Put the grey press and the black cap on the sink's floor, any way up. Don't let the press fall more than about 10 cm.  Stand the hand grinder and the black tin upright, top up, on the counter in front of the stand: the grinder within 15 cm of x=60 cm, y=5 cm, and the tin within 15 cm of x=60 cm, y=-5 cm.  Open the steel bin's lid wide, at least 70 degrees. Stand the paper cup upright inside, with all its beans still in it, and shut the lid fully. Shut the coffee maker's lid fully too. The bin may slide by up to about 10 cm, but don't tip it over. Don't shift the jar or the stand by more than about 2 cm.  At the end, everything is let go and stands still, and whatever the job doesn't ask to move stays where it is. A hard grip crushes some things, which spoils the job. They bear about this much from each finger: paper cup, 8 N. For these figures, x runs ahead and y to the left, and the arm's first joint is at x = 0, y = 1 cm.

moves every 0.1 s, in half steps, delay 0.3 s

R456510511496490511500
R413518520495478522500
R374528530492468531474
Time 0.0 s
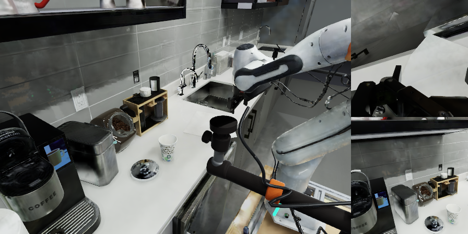C530 R583629486513596524417524449088e629533369

R357532537488464536474
R353532544488464536477
R353530550488464536486
R351530554489464534495
R353530556489462534500
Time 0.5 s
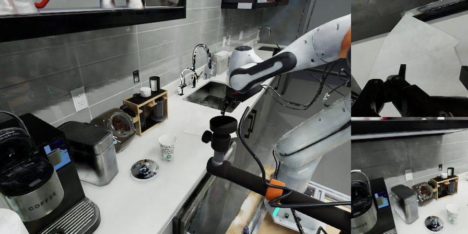C530 R566633488495597522423511437072e629531378

R353530556493464534500
R352532558495464534500
R352532558502466532500
R352534558506468532500
R350536558515472532500
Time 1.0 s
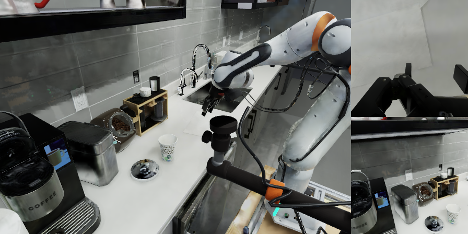C530 R542638492471595511438489422062e622528396

R351538556519474532500
R351540554528478530500
R351540554532480530500
R351542549539484530500
R352542546542488531500
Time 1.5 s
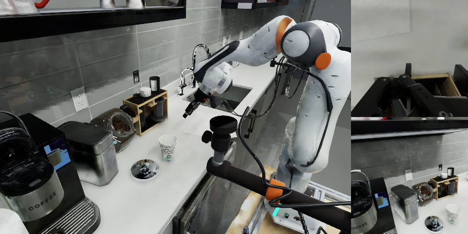C530 R512645498445584503460477411062e600531410

R357544543545494530500
R364542541547496528500
R407530539536498518500
R447518537525500508500
R478502535514502503500
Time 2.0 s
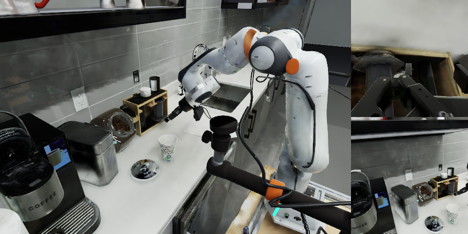C530 R488651501429570512471487405062e581537414

R491490528510502501500
R494486523508502503500
R496488518506502502500
R498492512
R500498506
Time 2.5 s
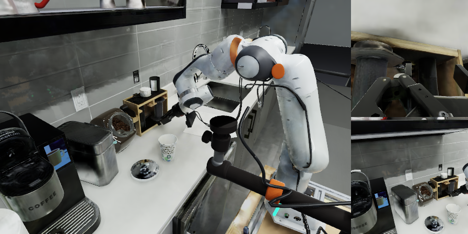C530 R477656504424562520473498404062e571543417

hold
hold
hold
hold
hold
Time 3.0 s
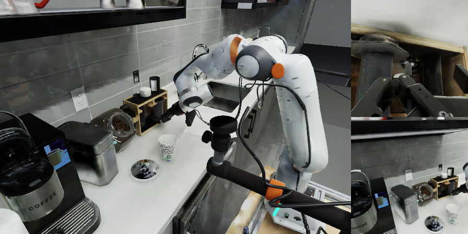C530 R477654506424561522472500404062e571543418

hold
R472512497
R444520496
R442522496
R427528499
R422530501500500500500
R435522504
R435520510
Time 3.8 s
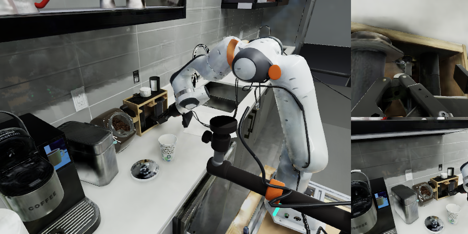C530 R471656505423561521473500404062e568546418

R439514513
R442508516
R444506515
R452506511
R461504510
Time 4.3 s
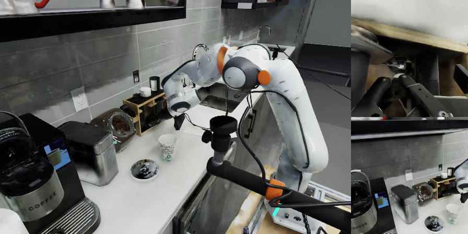C530 R460660505423560521474500403062e561552420

R468504508
R475504506
R477502505
R478502503
R476502503
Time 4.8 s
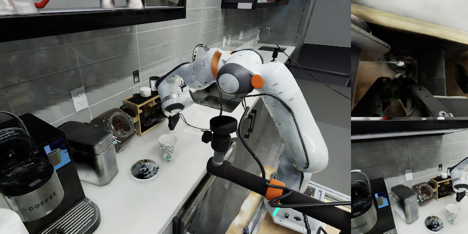C530 R453660507422559522473500404062e557556421

R478502501
R484502499
R490502499
R494502498
R495502496
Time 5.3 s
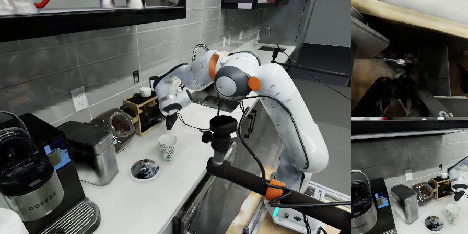C530 R450661508422559522472500404062e555558421

R497500497
R497500497
R500500500501500498460
R501500503500500500460
R503500503500500500460
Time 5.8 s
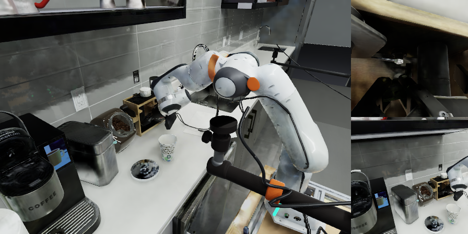C530 R449661508423560521473500404062e555559421

R501500503500500500460
R500500500500498500460
R500500500500498500460
R501500498500498500460
R509492492
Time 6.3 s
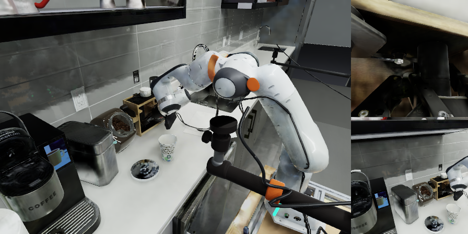C530 R449661508424561522473500404042e554559421

R517484487
R539482473
R558482458
R576482443
R588480432
R593480423
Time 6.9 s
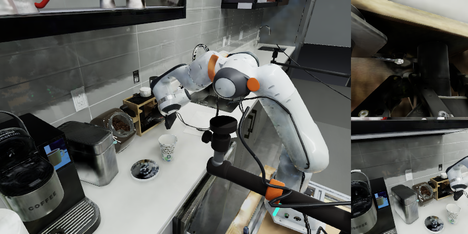C530 R449661508424561522473500404042e555558420

R594480420
R586482413
R576482411
R564482416501498504490
R546478433502498507490
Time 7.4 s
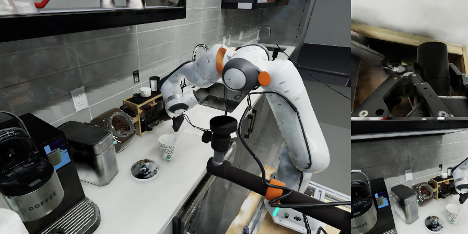C530 R460661502425562522472500404043e560551418

R528476453504498508490
R518478466503498509490
R513480475503498509490
R509478480503498509490
R506482481503498509490
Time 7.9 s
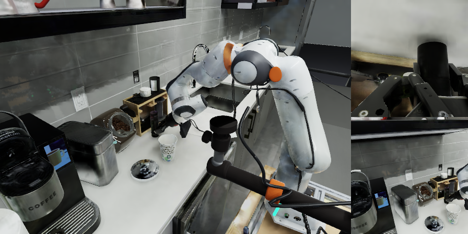C530 R470665491426564521472500404042e566546415

R506488481503498509490
R506496481503498509490
R506502481502496507490
R506504481502496507490
R506504481503496505490
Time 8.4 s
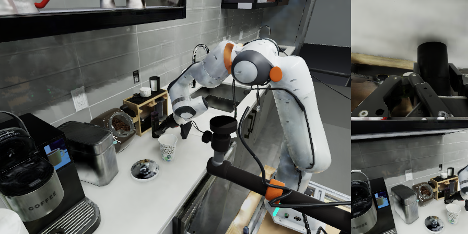C530 R470665491425563522472500404042e566546414

R506504481
R506504481
R508504482
R508504482
R508504482
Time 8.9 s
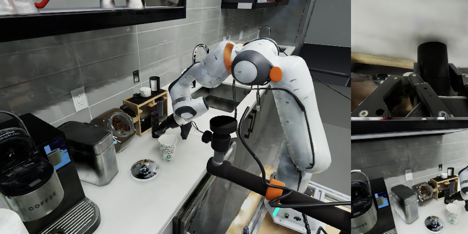C530 R470665491425562522472500404042e566546414

R508504482499498502528
R508504484498498499528
R507504485498498499528
R503498491500500500521
R496488499501500503513
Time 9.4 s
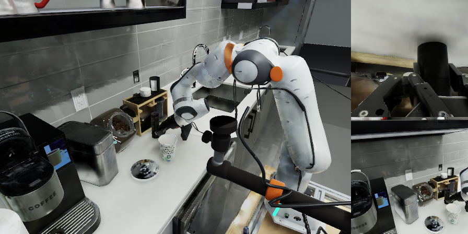C530 R471666490423560522473500404046e566545414

R494484504
R496484507
R496486505
R498490506
R501496504
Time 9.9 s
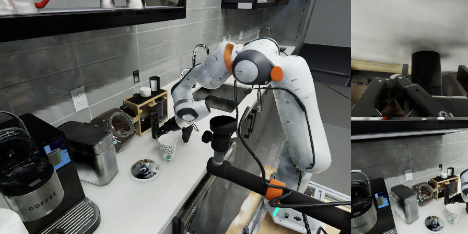C530 R472668487424561521473500404070e566545414

R501500504
R501502503
R501504503
hold
hold
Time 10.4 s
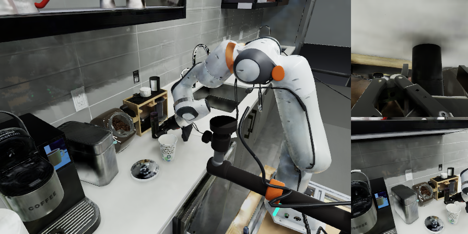C530 R471665488423560521473500404070e568544414

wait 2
R530468491491496491500
R561434482482494484500
R577408479473502480512
R582388477466512480512
R570394475463522484510
R560412472463530485500
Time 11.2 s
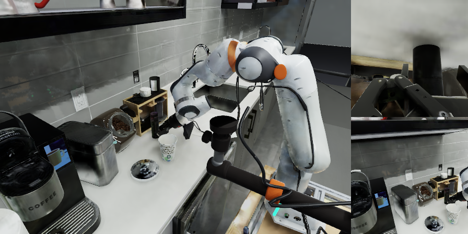C530 R474663488425564517476497403071e571543414

R551432475465534486500
R543446479465536486500
R537454485465538484500
R532454487467540485500
R528454492469542485500
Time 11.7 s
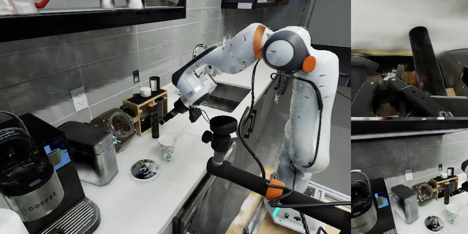C530 R484646486433573511463480409082e587534409

R525452496470544488500
R520452496472544489500
R516452497473544487500
R504454495475546485500
R494454494476546484500
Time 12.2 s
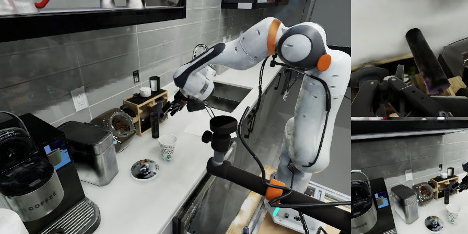C530 R487637485442581511442468425082e595531407

R475454498482548484500
R461454504487548483500
R442458508494548481500
R430464515499548478500
R413472521506548475500
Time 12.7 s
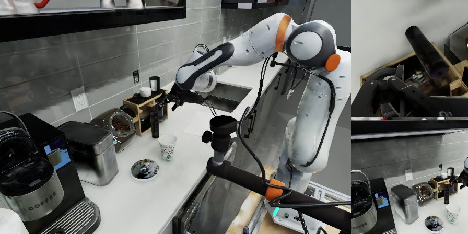C530 R486628485452586515422466447082e599530405

R402480528511550474500
R392484533515550473500
R387484536517548474500
R382482537520548473500
R382480539520548473500
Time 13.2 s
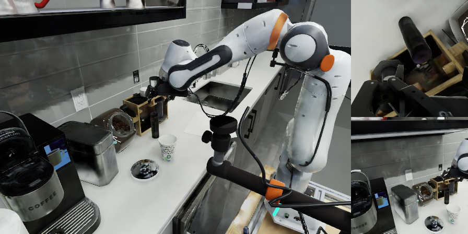C530 R475619484468591527408476469082e593532406

R380476538522548473500
R377476539523548474500
R404484535522538480500
R430494532519526487500
R459500528515518492500
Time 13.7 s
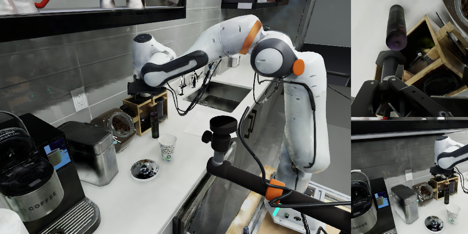C530 R458615486490592538401493491082e574540409

R480498527514514496500
R491494520511512497500
R495494515511510497500
R494496506509506497500
R493500502507504498500
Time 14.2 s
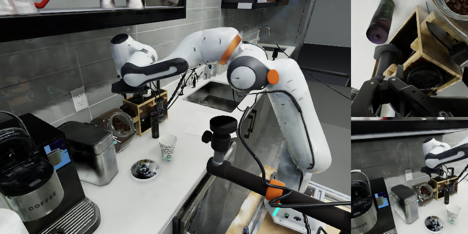C530 R449614489499590543400499501082e559550412

R496502501
hold
hold
R504500501
hold
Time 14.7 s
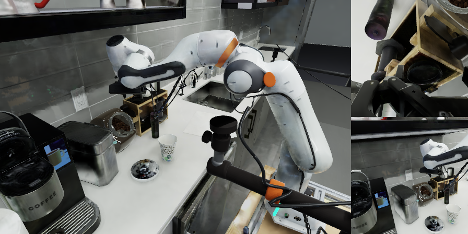C530 R448613490502588547400500504082e557552411

hold
hold
R503510522489500501500
R504520546480502502500
R502520545478502501500
R496526551476500503500
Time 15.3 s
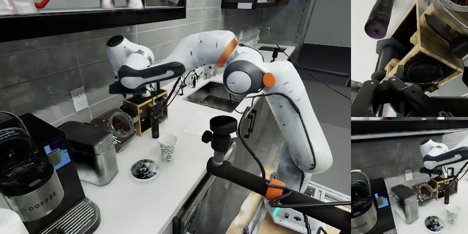C530 R448613490503588548400500505082e557552411

R489528547476498503500
R485528539476498503500
R482522528480498504500
R482524521484496503500
R481524513488496504500
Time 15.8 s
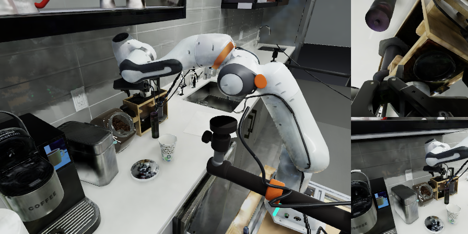C530 R451616500504592539400501508082e555557417

R483524507489496503500
R486522504489496503500
R488520504491496503500
R490520505491496503500
R491522503492496504500
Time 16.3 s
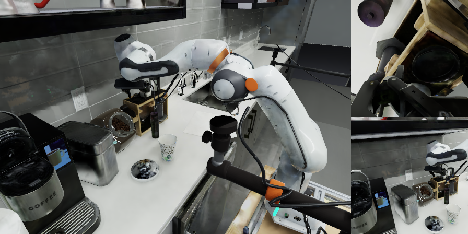C530 R450620504504594535400501509082e552562422

R491520501492496504500
R490514499492494504500
R488510498492494506500
R488506498492494506500
R488506498494496506500
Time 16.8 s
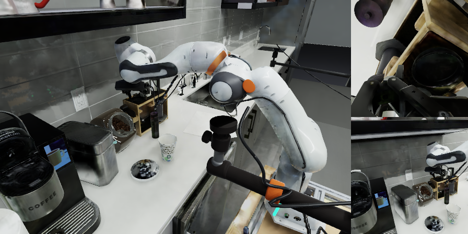C530 R450623506505594534401502510082e551564423

R488506498494496506500
R488504498494496504500
R489502501496496505460
R491502501499498504460
R495502503501498503460
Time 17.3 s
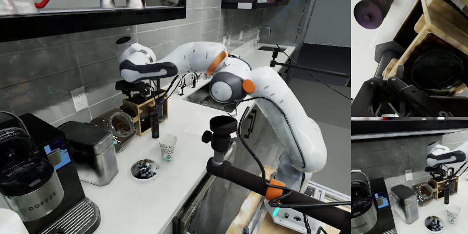C530 R450624505505595532400502509082e551565424

R497502501502500501460
R500504500500500500460
R501504498501500498460
R501504498501500498460
hold
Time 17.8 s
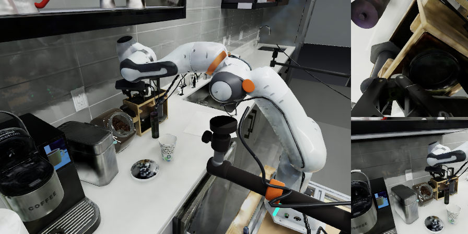C530 R449624506502595530400500507068e551565424

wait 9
R504502501
R504502501
R504502501
R504502501
R504502501
R504502501
R504502501
R501476496
R501452492
R535444476506498494490
R539446477508496494490
R581446466513494487490
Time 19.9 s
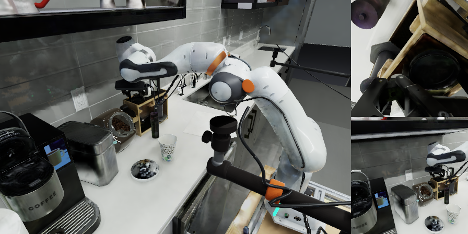C530 R448624505502595531400500507068e551565424

R626456458517490480490
R663466453522484478490
R683486477517478480490
R699510499512474483490
R700544533501470484490
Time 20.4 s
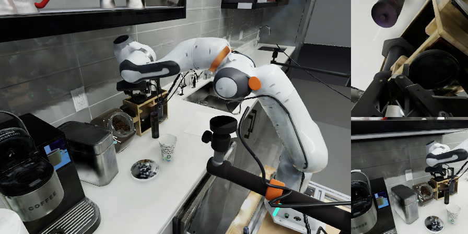C530 R453620502509593536400508504068e553560420

R686556562497466489490
R663550582494464494490
R644540592492464497490
R631532594494464498490
R620528595494464500490
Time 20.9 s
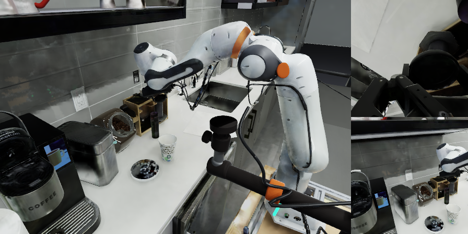C530 R483624510516587546403523489068e571543415

R614528593494464500490
R610528594492464499490
R607530597491464501490
R603532602491464501490
R599536607493466502490
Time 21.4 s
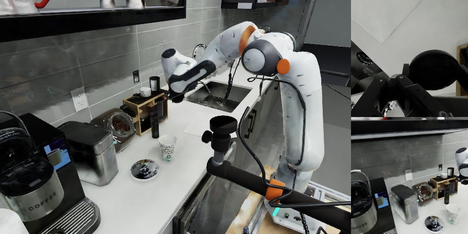C530 R505634530513588545408528471068e578541420

R595538612496466501490
R592538615496466501490
R587536618496466501490
R585532625496466501490
R583530629497466501490
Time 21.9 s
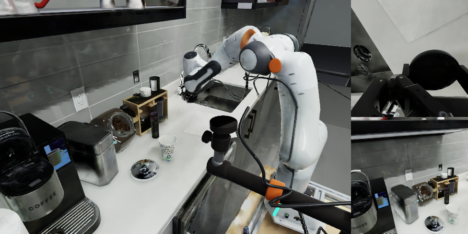C530 R529645551508591541419530450068e582544431

R583528635497466501490
R585528638499468502490
R584530640499468502490
R584532640500468500490
R581542637500468500490
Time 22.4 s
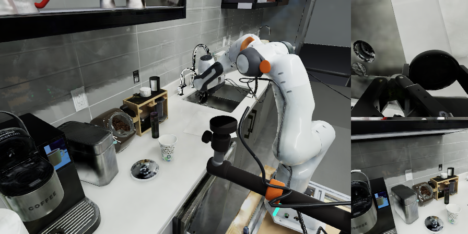C530 R549656572504593537432530433068e586553445

R580550634500470500490
R571568623501474503490
R565584614505476504490
R547606594509482505490
R530620575513486506490
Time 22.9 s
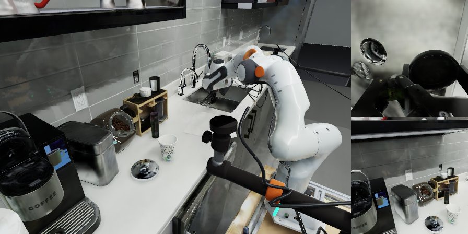C530 R566667591501594535447530421068e593567460

R513622561518492508490
R505620554520494509490
R499588546518496508490
R501556542516498508490
R499526540515498507490
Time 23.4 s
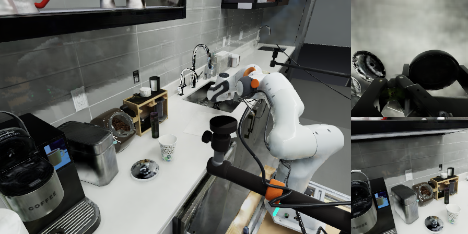C530 R577695602499593536456532416068e598592471

R499508540513500506490
R500488538511500506490
R501474536511500506490
R501474528508500507490
R501474523506500506490
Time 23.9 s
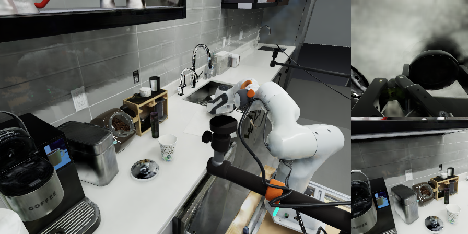C530 R577712604497592539457534416068e598607473

R502474520506500506490
R502474520507500504490
R503474518507500504514
R501478515505500504512
R499484508503500503512
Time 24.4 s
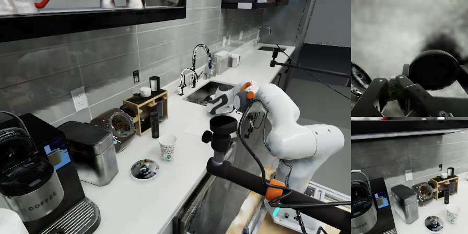C530 R577712606497591540457535417068e599609473

R497492501501500503507
R497496497
R497500495
R499500496
R502500494
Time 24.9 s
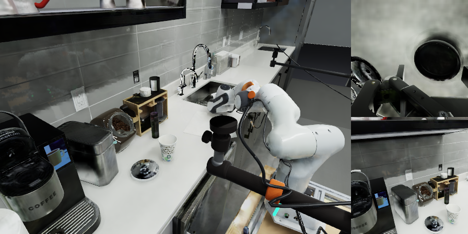C530 R578709608495590543456537418080e600609473

R502500494
R502500494
R502500494
R501500496
R501498496
R501496498
R501496498
hold
